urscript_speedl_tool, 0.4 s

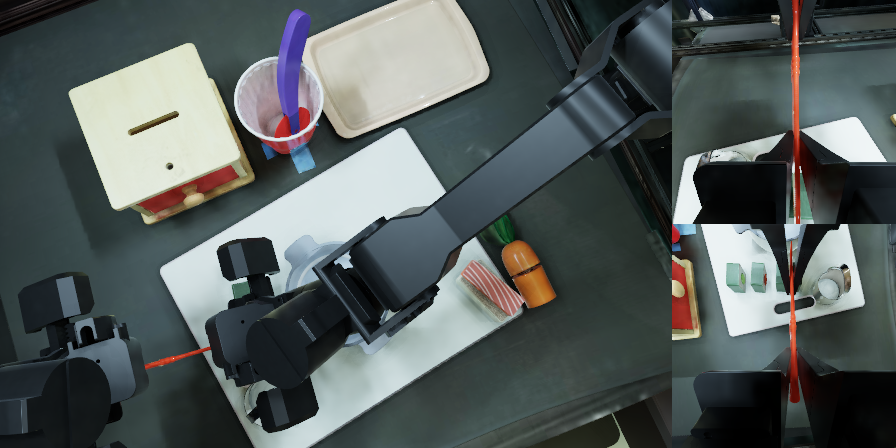R -200 564 -53, 32 94 8, 29 -2 -96, 3. L -118 617 -31, -74 63 -24, -29 3 96, 2. Camera 704, 0 99 16, 100 0 0

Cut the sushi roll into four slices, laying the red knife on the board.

speedl(in_tool([0.007, 0.000, 0.007, 0.00, 0.00, 0.00]), a=5) # right
rq_move(255) # right
speedl(in_tool([-0.015, -0.001, 0.007, 0.00, -0.01, 0.00]), a=5) # left
rq_move(255) # left
